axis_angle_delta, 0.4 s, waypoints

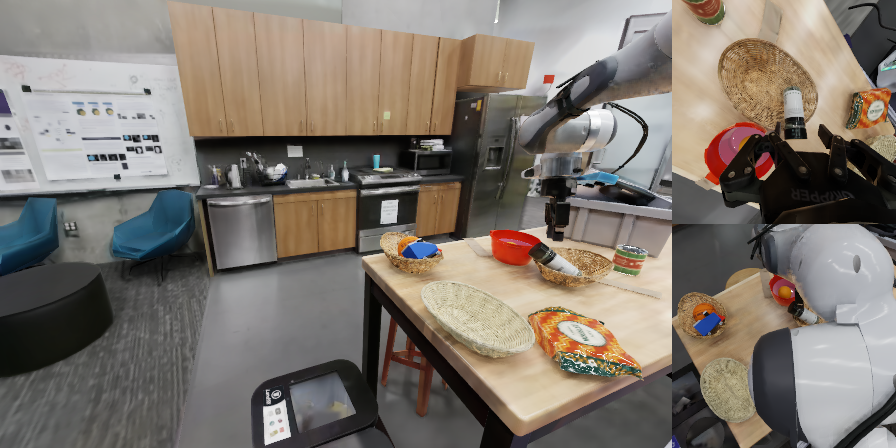R 410 -348 129, -22 12 -97, -55 80 23, 69. Camera 63 500 414, 85 -42 -33, -45 -89 -1

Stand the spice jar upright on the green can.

position: -1.1 0.7 -6.6; rotation: 0.34 -0.57 0.75 4.6; gripper: 6.9
